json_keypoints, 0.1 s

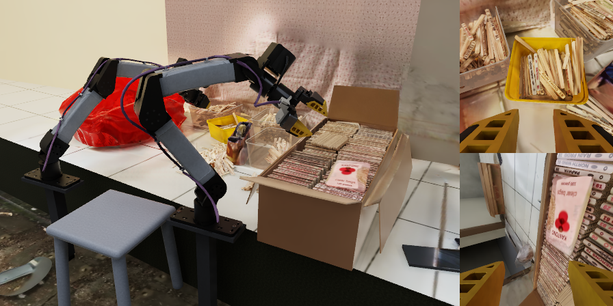R 133 -549 306, 9 -84 -54, -7 53 -84, 56. L 594 37 166, 69 -36 -63, -46 -89 0, 28. Camera -809 -776 614, 83 41 -38, 45 -90 0
{"right": {"points": [122.8, -448.2, 370.9, 136.0, -569.2, 338.6, 130.7, -528.6, 274.3]}, "left": {"points": [510.6, 80.5, 241.0, 582.5, 16.0, 166.0, 604.7, 58.6, 165.8]}}

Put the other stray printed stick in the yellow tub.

{"right": {"points": [122.9, -448.4, 370.7, 136.2, -569.4, 338.5, 130.9, -528.7, 274.0]}, "left": {"points": [501.0, 85.4, 262.2, 573.6, 19.6, 188.8, 596.0, 62.2, 188.6]}}
